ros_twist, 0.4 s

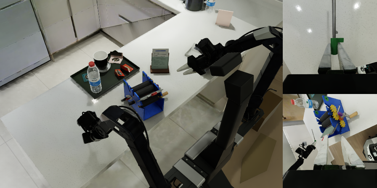R 307 -132 248, 63 38 -68, -43 -56 -70, 29. L 399 360 89, 50 -8 -86, -35 -93 -12, 15. Camera -235 649 1148, 48 -45 -75, -69 -73 0

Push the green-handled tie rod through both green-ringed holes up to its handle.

right_twist: {linear: {x: 0.001, y: 0.043, z: -0.006}, angular: {x: -0.20, y: -0.22, z: 0.39}}
right_gripper: {position: 0.029}
left_twist: {linear: {x: -0.099, y: -0.080, z: 0.053}, angular: {x: 0.22, y: -0.11, z: -0.36}}
left_gripper: {position: 0.000}
